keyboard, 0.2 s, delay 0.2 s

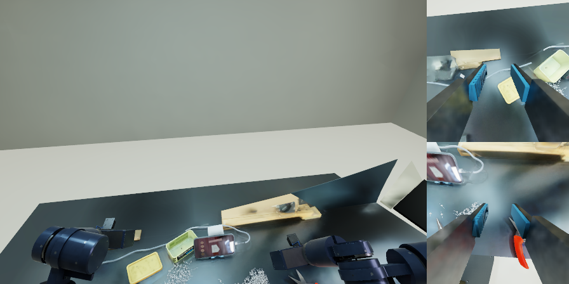R 226 631 370, -11 88 47, 98 1 21, 35. L -310 607 423, 0 80 61, 100 -1 0, 35. Base. Head 0 30. Camera 758, 0 50 87, 100 0 0

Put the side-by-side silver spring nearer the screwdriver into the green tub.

R> x1 L> x1 B 10 -2 -0.3
